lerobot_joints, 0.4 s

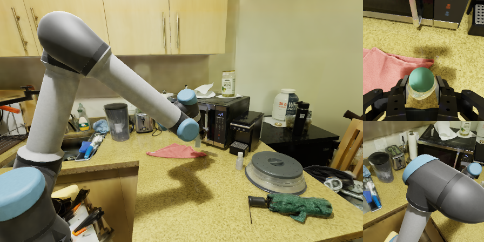R joints -196 -65 108 -160 -69 -29, 36 -692 171, 24 -50 -84, -94 -33 -7, 33. Camera -520 -94 542, 71 -62 -33, -66 -75 -2
{"j1.pos": -195.8, "j2.pos": -65.0, "j3.pos": 108.3, "j4.pos": -159.6, "j5.pos": -68.7, "j6.pos": -29.1, "grip.pos": 39}

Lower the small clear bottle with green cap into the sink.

{"j1.pos": -182.2, "j2.pos": -70.8, "j3.pos": 114.4, "j4.pos": -156.7, "j5.pos": -65.3, "j6.pos": -28.7, "grip.pos": 0}
